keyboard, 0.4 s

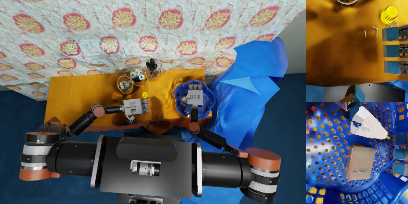R 281 1189 407, 15 99 -6, -64 5 -76, 95, tips -100 -48 145, -135 -162 144, -106 -179 141, -78 -195 139. L -122 1150 272, -27 96 5, 71 16 68, 55, tips -102 59 139, -108 130 141, -80 143 138, -50 153 133. Camera 1238, 0 95 31, 100 0 0

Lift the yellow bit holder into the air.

R> a3 r24 z2 L> z2
